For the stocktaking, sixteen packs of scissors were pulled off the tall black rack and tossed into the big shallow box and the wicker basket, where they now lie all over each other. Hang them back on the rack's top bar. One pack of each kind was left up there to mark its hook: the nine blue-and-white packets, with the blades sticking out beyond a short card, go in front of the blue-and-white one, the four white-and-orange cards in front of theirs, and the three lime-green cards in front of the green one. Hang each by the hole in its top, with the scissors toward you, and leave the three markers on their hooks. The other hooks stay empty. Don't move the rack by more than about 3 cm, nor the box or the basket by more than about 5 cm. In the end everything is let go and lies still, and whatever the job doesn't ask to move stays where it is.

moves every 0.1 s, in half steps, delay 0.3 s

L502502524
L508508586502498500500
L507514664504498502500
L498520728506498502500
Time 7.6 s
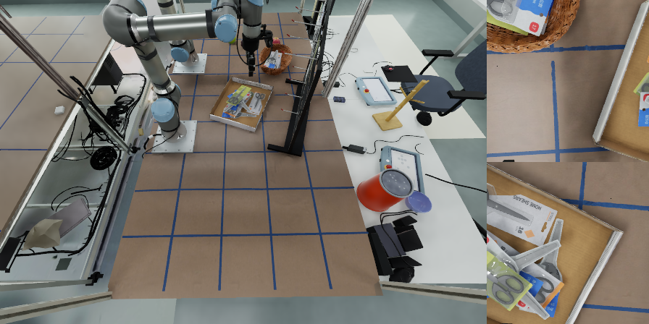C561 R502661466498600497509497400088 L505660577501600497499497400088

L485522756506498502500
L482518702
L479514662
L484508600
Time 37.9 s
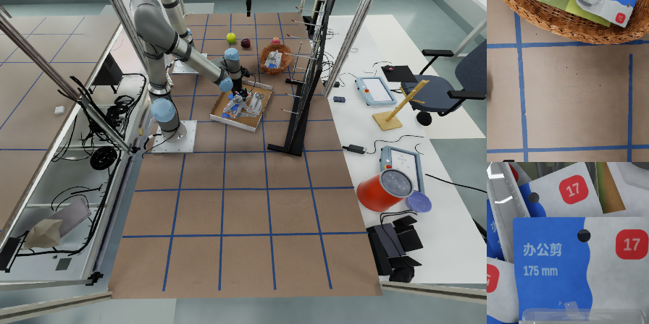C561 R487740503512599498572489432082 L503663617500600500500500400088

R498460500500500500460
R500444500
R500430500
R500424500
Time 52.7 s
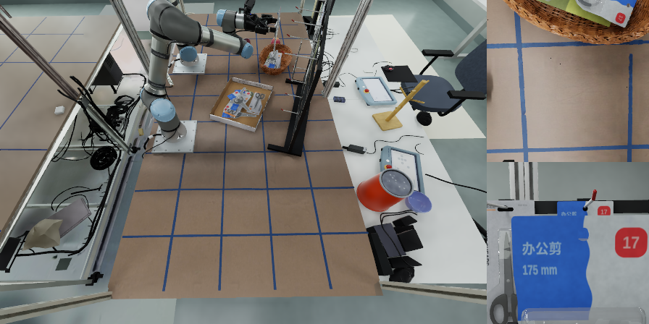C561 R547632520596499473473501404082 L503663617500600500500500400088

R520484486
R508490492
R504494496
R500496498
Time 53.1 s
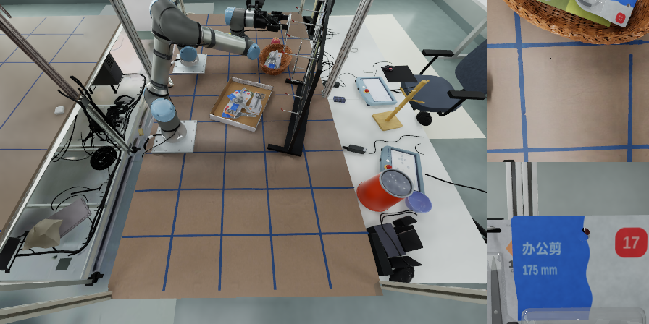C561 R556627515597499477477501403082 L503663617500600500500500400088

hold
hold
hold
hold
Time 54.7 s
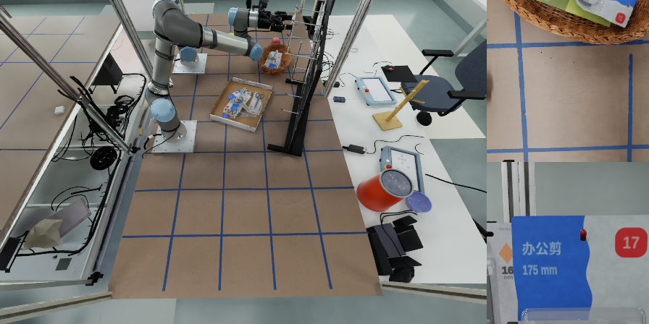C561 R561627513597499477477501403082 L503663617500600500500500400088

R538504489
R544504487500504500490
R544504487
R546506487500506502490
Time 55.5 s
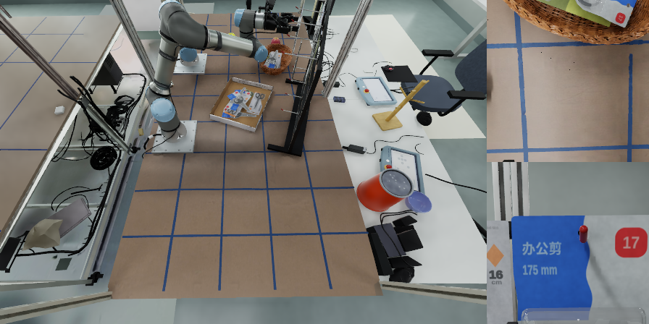C561 R569628511597499475475501403082 L503663617500600500500500400088

R540504487
R536504489500504500490
R534504489
R530506491
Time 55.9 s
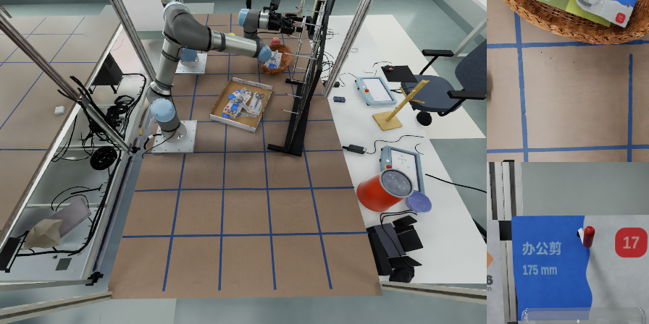C561 R574628509596499472473501404082 L503663617500600500500500400088

R528506492
R524506494
R522504494
R520504494
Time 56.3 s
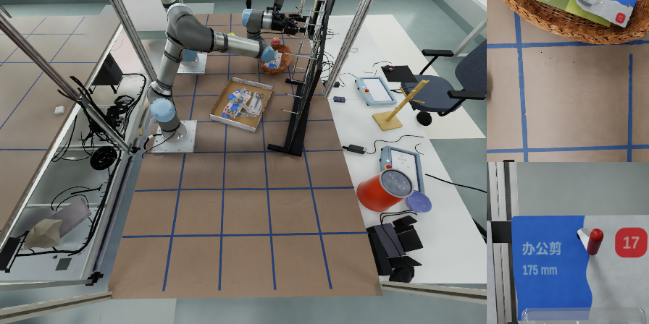C561 R577628508596499471471501404082 L503663617500600500500500400088

R520504494
R518504496
R518504496
R516504496
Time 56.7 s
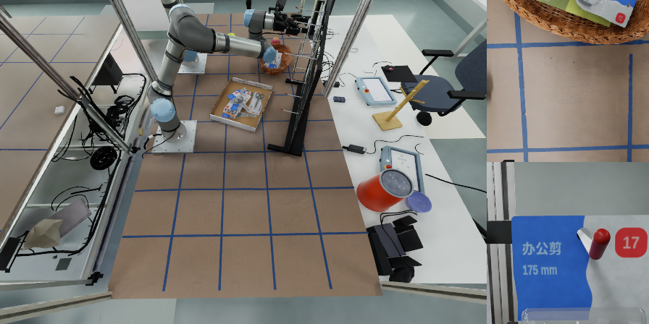C561 R580628507596499471471501404082 L503663617500600500500500400088

R516504496
R514504496
R512504498
R512504498
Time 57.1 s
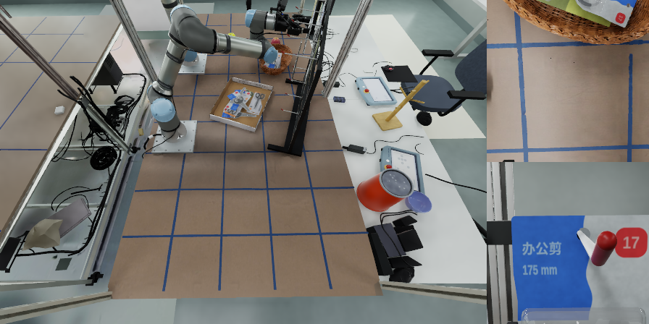C561 R581628507596499471471501404082 L503663617500600500500500400088

R512504498
R512504498
R512504498
R512504498
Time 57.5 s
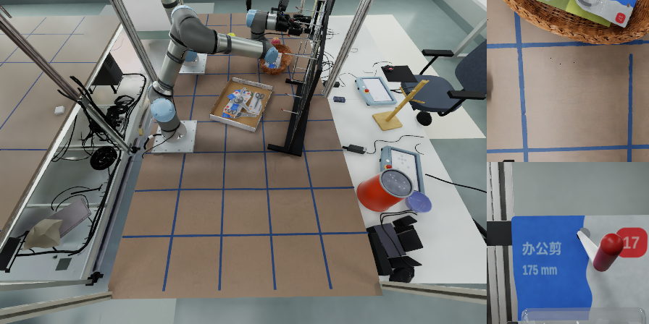C561 R582628506596499471471501404082 L503663617500600500500500400088

R512504498
R512504496
R512504496
R510504498
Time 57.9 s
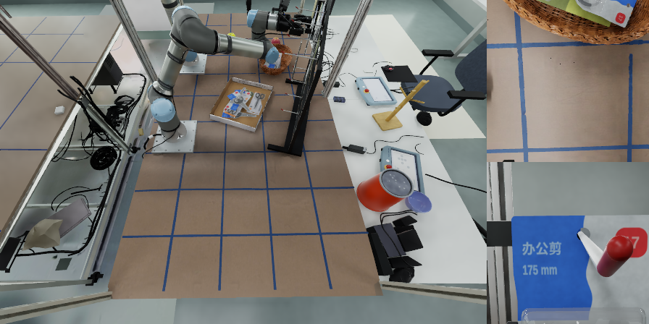C561 R583628506596499471471501404082 L503663617500600500500500400088

R508504498
R506504498
R504504500
R504504500
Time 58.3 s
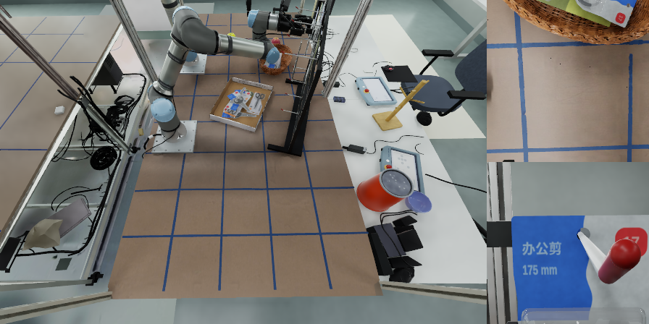C561 R584628506596499471471501404082 L503663617500600500500500400088

R504504500
R502504500
hold
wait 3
R500500500500502500514
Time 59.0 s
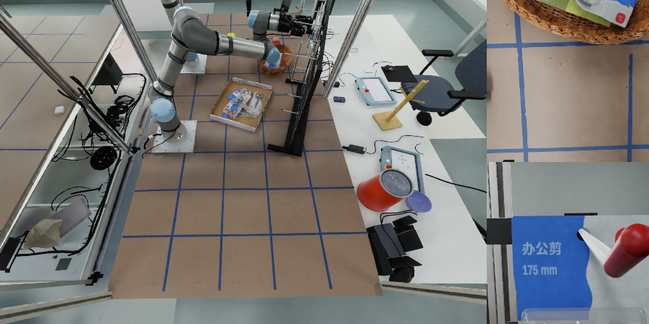C561 R585629506596499471471501404082 L503663617500600500500500400088

R500502500500502500506
R498502500500502500506
R496502502500500500506
R496500502500500500506
R496500502
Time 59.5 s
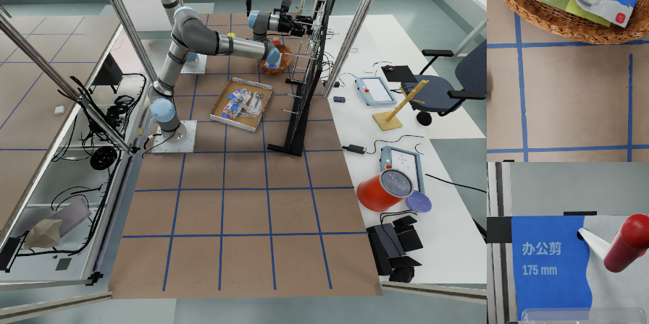C561 R585629506596499471471501404082 L503663617500600500500500400088

hold
hold
hold
hold
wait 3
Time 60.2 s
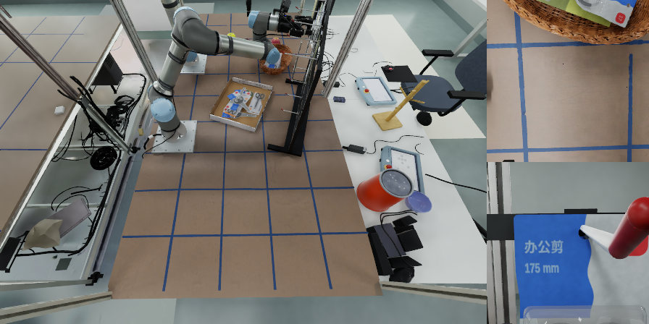C561 R584629506596499471471501404088 L503663617500600500500500400088

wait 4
R456500517
R375500540
R331502549
R349500543
R390502528
R436502515
R468502507
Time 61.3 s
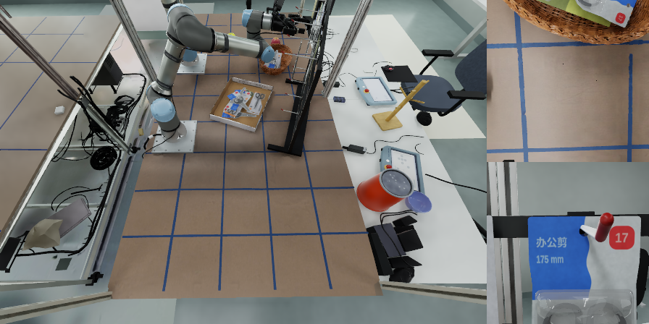C561 R571629510596499471471501404088 L503663617500600500500500400088

R484500502
R492500500
hold
hold
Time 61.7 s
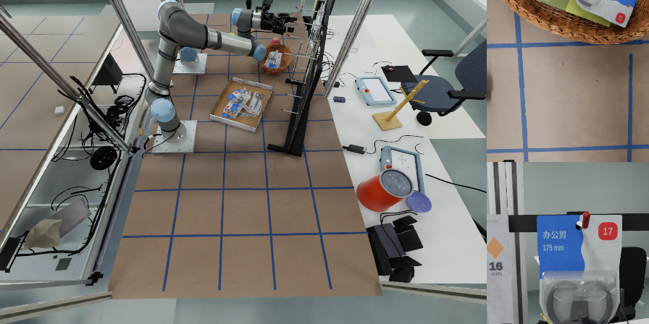C561 R563629512596499471471501404088 L503663617500600500500500400088

hold
hold
hold
hold
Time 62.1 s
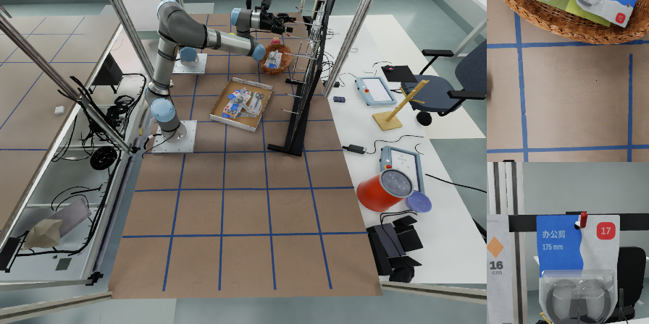C561 R563629512596499471471501404088 L503663617500600500500500400088

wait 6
R502502502498500502500
R502502502494498506500
R506500504486496512500
R506500504476492520500
R506498504466488527500
R506502506459484537500
R502508506451480543500
R496516504443476551500
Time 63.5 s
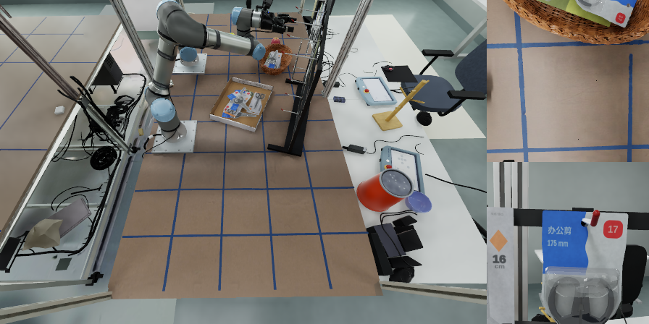C561 R564630513596503473473493404088 L503663617500600500500500400088

R488524500437472557500
R476536496433466563500
R462548493431462567500
R444560487431458573500
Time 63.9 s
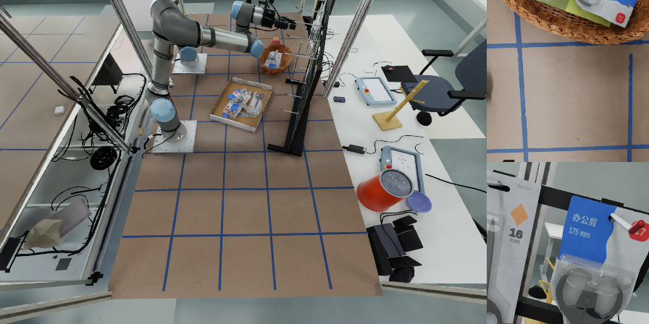C561 R564631514596516479485468406088 L503663617500600500500500400088

R424570481433452575500
R402578476435448579500
R381586470439446581500
R359590466443442581500
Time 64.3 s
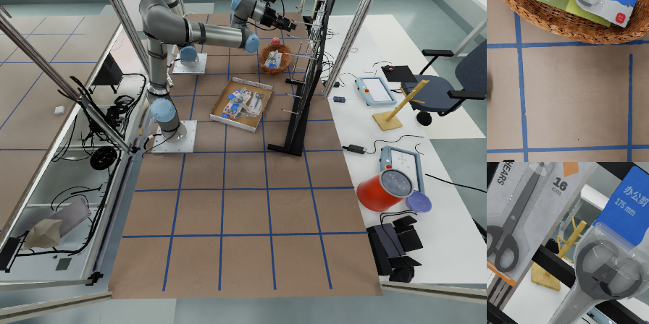C561 R560637513591539486512442420088 L503663617500600500500500400088

R341592463447442581500
R323590459455440581500
R311586457461440579500
R301580457469442577500
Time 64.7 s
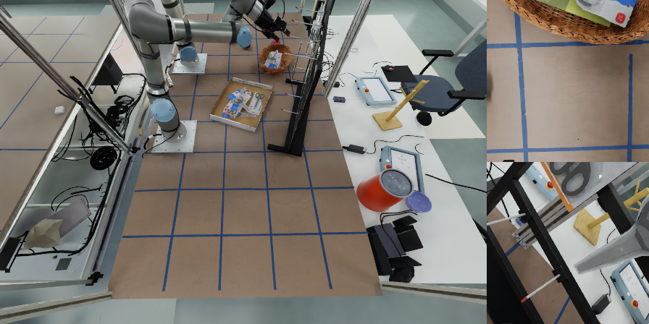C561 R546648510576565492550435443088 L503663617500600500500500400088

R297574458475444572500
R297564460481448568500
R303556463485452562500
R315546467491458556500
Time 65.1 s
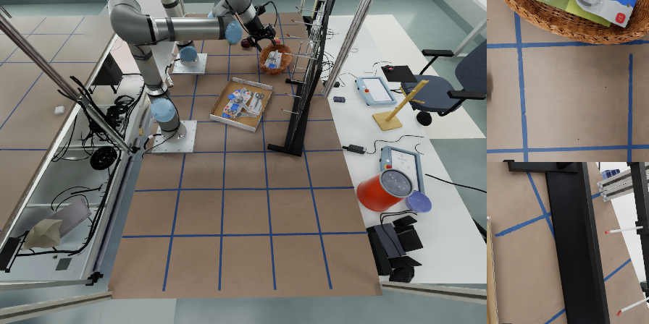C561 R524658505552585496580449469088 L503663617500600500500500400088

R333536471495462550500
R356528477497470542500
R384520482499476534500
R414514488498482524500
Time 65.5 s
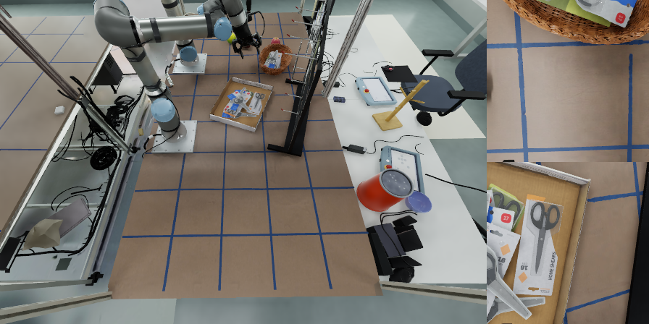C561 R501665500529596498595471489088 L503663617500600500500500400088

R446508491500488516500
R468504495500494508500
R484502496
R492500498
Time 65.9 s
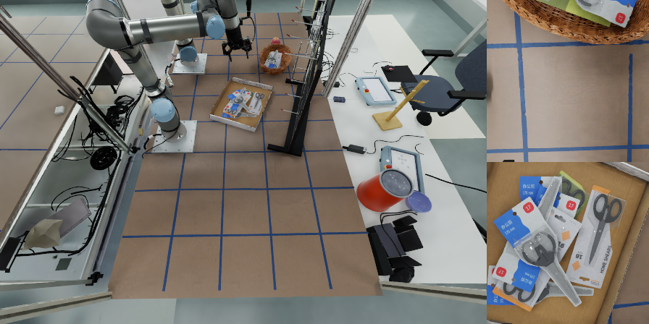C561 R488667498516599500599484498088 L503663617500600500500500400088

R494500498
hold
hold
hold
